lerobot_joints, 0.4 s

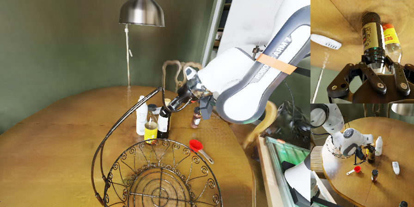R joints 5 9 4 -154 9 204 -4, 554 51 159, 62 2 -78, -3 100 0, 51. Camera 364 487 461, 42 -76 -50, -85 -52 6
{"j1.pos": 4.6, "j2.pos": 9.5, "j3.pos": 3.8, "j4.pos": -154.1, "j5.pos": 9.2, "j6.pos": 204.0, "j7.pos": -3.8, "grip.pos": 59}

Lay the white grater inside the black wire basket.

{"j1.pos": 5.5, "j2.pos": 9.0, "j3.pos": 3.3, "j4.pos": -154.4, "j5.pos": 10.6, "j6.pos": 203.9, "j7.pos": -4.9, "grip.pos": 73}
